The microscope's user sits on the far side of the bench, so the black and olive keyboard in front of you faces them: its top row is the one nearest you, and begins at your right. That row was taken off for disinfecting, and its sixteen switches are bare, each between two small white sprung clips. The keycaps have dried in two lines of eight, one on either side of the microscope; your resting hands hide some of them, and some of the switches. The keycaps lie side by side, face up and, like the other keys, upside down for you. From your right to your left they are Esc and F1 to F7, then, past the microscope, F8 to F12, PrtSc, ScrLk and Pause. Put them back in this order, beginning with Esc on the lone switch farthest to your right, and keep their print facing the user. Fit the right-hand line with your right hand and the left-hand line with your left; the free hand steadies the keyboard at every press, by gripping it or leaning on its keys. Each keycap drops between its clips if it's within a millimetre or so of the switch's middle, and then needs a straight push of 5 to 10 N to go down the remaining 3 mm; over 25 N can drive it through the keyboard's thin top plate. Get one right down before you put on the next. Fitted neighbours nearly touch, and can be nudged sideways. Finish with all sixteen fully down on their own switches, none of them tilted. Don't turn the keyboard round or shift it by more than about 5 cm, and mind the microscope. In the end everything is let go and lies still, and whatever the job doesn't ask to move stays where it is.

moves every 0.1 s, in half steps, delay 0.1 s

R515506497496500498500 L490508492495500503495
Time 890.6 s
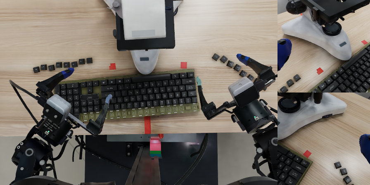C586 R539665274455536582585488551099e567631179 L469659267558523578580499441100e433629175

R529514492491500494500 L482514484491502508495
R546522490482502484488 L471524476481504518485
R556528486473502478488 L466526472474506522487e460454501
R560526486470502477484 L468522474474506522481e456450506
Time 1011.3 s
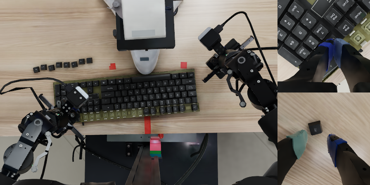C586 R551708288495595530573482566026e573636227 L447707250518596519570501428000e420632195

R495502503
R492498503
R495498503
R495498503
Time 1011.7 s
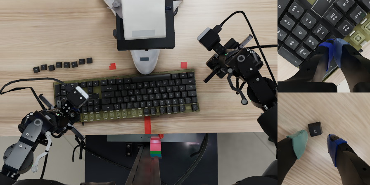C586 R551709289495596529571483569026e572636228 L447707250518596519570501428000e420632195

R494498502
R494498502
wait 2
R500508500497490502500
R501516497493480500500
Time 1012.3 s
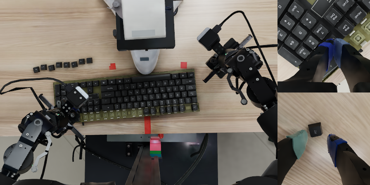C586 R550709289494596529570483570026e572636228 L447707250518596519570501428000e420632195

R506520498492482498500
R504520499493486500500
R503514501496490501500
R503508501497494499500
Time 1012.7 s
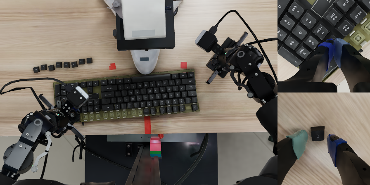C586 R550712288490597523560487579026e571636231 L447707250518596519570501428000e420632195

hold
hold
R502500499500500500485
R502502499500500500485
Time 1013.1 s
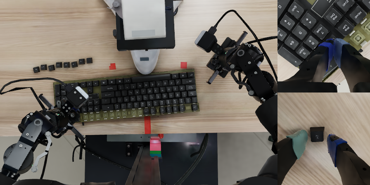C586 R550713288490597522559488580020e570636232 L447707250518596519570501428000e420632195

R502502499500500500491
hold
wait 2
R502486499500500500506
R502470499
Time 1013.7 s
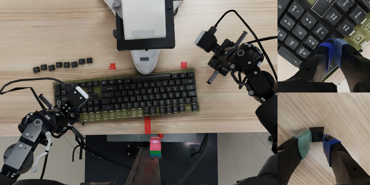C586 R550712288490597522559488580015e571636231 L447707250518596519570501428000e420632195

R495452489
R491442477503496501500
R483454454504488502500
R478470440505484504500
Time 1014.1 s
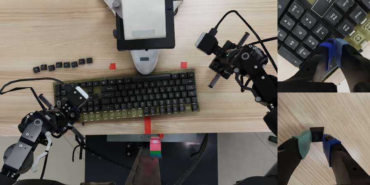C586 R549705284490597522556487582015e575633228 L447707250518596519570501428000e420632195

R476484436502486503500
R471490440502484503500
R464492440504482502500
R463496435502482503500
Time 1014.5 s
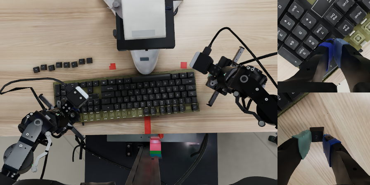C586 R544701271486596523546486588015e581630220 L447707250518596519570501428000e420632195

R449496443502482503500
R443496452502484503500
R435496457502484503500
R428498462502482506500
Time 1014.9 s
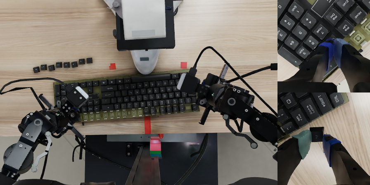C586 R536701263483596523537485592015e581630217 L447707250518596519570501428000e420632195

R423498465502482506500
R426498470502484503500
R423496472503484505500
R422496474503482505500
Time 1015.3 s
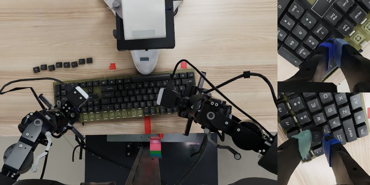C586 R522702257479595522526484595015e577635218 L447707250518596519570501428000e420632195

R423496475502482506500
R423498475502484506500
R427498482502484503500
R433498480502486503500
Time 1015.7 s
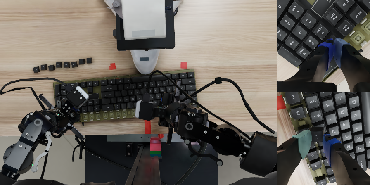C586 R506701251473594520514483598015e569641219 L447707250518596519570501428000e420632195

R459498489501490502500
R467500491
R469500494
R464498490e469518487
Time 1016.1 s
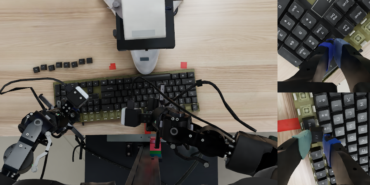C586 R498701248472594519509483598015e563645219 L447707250518596519570501428000e420632195

R474498494e474514484
R478500493
R483500497
R490500500
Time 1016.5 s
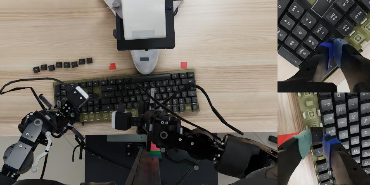C586 R494701247472594519508482598015e559647218 L447707250518596519570501428000e420632195

R497506499496496498500
R500510500491492494500
R501512502488490493500
R498510504489490495500
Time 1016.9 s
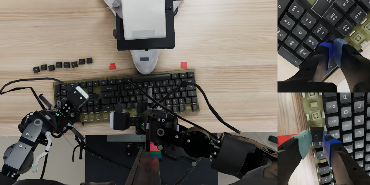C586 R493703246473595514504487599015e557648219 L447707250518596519570501428000e420632195

R499506506495494496500
R497500507
R498496504
R499496503
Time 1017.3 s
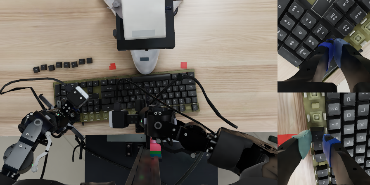C586 R493705246475596510500490599015e556648221 L447707250518596519570501428000e420632195

R499496503
hold
R498500504497498499500
R496500505494494499500
R496500505
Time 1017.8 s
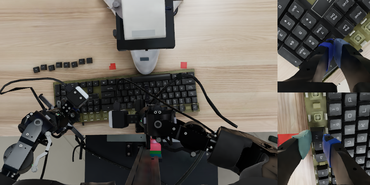C586 R493704246475597508498492600015e556648222 L447707250518596519570501428000e420632195

R499502503499498498500
R500504500496498498500
R498504501495496496500
R499504503 L498502497
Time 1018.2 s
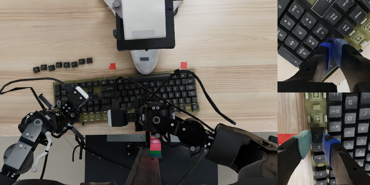C586 R493705246476597505495494600015e555648223 L447707250518596519570501428000e420632195

R498502501497498499500 L497504495
R499504498497496499500 L497504492
L496506491
R498504501497498499500 L495506489
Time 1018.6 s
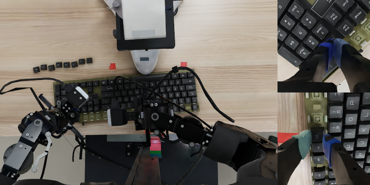C586 R493706247478597503493496600015e554648224 L447707250519596519570501428000e420631195

R498504501 L494506487
R498504501 L495506489
R498502501 L495506489
R498502501500500500514e501496509 L495506489
